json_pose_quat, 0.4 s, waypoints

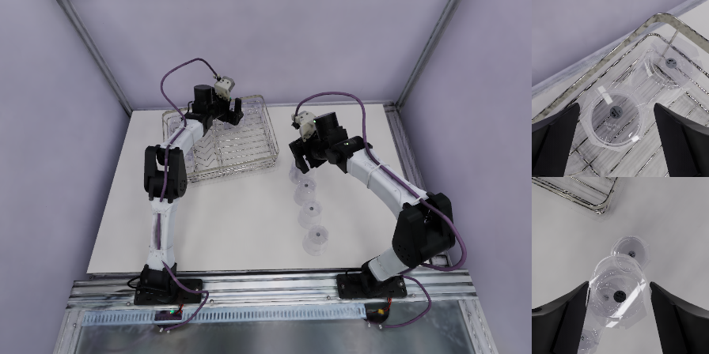R 364 -129 176, 56 40 -72, 58 -81 1, 68. L 651 123 108, 76 -50 -42, -55 -83 0, 84. Camera -156 -6 947, 51 1 -86, -3 -100 -2
{"right": {"position": [0.364, -0.129, 0.176], "rotation": [0.111, -0.883, -0.286, -0.355], "gripper": 0.068}, "left": {"position": [0.651, 0.123, 0.108], "rotation": [0.155, 0.807, -0.242, 0.515], "gripper": 0.084}}

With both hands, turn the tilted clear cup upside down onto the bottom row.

{"right": {"position": [0.364, -0.128, 0.172], "rotation": [0.110, -0.883, -0.287, -0.355], "gripper": 0.028}, "left": {"rotation": [0.155, 0.806, -0.242, 0.517], "gripper": 0.083}}
